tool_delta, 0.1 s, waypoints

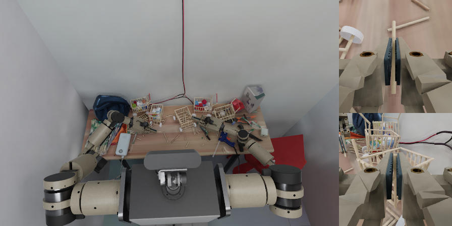R 137 1133 657, -84 24 49, 49 -7 87, 3. L -120 1219 610, 72 70 2, 2 0 -100, 3. Camera 1267, -1 85 52, 100 2 0

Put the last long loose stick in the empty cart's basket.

R501500500500500500498 L527502505501500496497
